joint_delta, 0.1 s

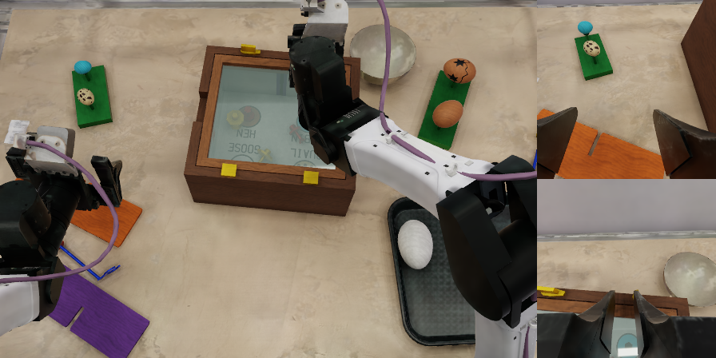R joints 33 117 80 20 32 11, 530 -69 152, 96 -1 -27, -2 -100 -2, 22. L joints 1 80 16 49 8 2, 362 290 95, 96 -11 -26, -12 -99 0, 90. Camera 0 2 855, 40 0 -92, -1 -100 0

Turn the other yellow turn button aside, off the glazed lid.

R498499520488539496501
